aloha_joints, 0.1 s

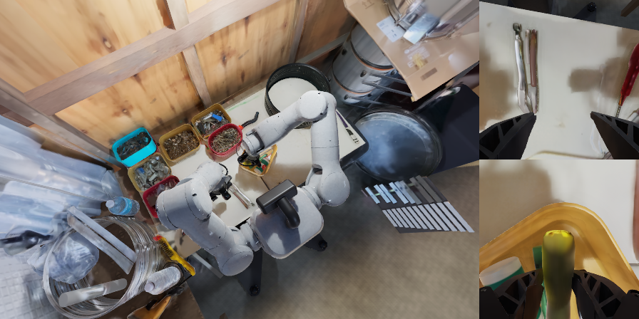R joints -153 65 124 -115 80 36 12, 319 -109 49, 0 4 -100, 100 -2 0, 29. L joints 119 84 -108 -131 -26 -21 -22, 235 121 134, -13 -2 -99, -18 98 0, 56. Camera 27 151 1258, 26 -16 -95, -53 -85 0
[2.080, 1.465, -1.881, -2.290, -0.451, -0.366, -0.387, 0.71, -2.673, 1.137, 2.161, -2.015, 1.399, 0.629, 0.215, 0.37]

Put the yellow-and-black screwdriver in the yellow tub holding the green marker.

[2.080, 1.465, -1.881, -2.290, -0.451, -0.366, -0.387, 0.71, -2.710, 1.145, 2.155, -2.000, 1.394, 0.619, 0.192, 0.52]
